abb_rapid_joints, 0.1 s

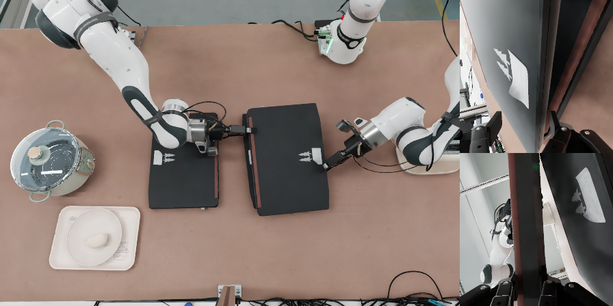R joints 25 50 18 -104 122 116 -58, 434 103 122, 2 100 -1, -29 -1 -96, 28. L joints 51 59 -47 -114 129 197 46, 575 354 88, 41 -68 -61, -28 54 -79, 65. Camera 854 30 1052, -34 -1 -94, 1 100 -2
T_ROB_R: MoveAbsJ [25.4,50.5,17.7,-104.4,122.2,116.2,-58.1], vmax, fine, tool0;
T_ROB_R: g_MoveTo 28.4;
T_ROB_L: MoveAbsJ [50.8,59.4,-46.6,-113.6,129.3,196.6,45.6], vmax, fine, tool0;
T_ROB_L: g_MoveTo 64.5;

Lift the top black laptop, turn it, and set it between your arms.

T_ROB_R: g_MoveTo 0.0;
T_ROB_L: MoveAbsJ [47.7,63.1,-46.1,-109.9,129.0,194.9,45.9], vmax, fine, tool0;
T_ROB_L: g_MoveTo 64.0;
